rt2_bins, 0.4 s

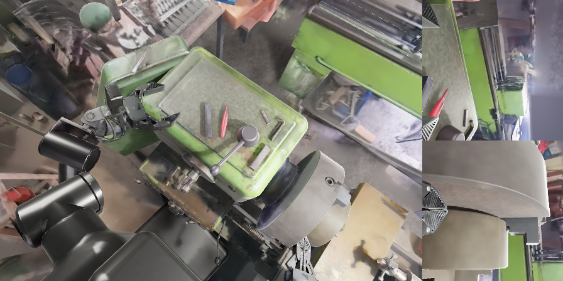R 391 -268 -74, 81 43 -39, 41 -90 -13, 0. L 372 341 134, 93 -25 -28, -26 -97 0, 103. Camera 220 16 794, 20 22 -96, 73 -68 0

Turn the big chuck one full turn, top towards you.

0 124 128 119 128 122 128 255 128 128 128 128 128 128 0
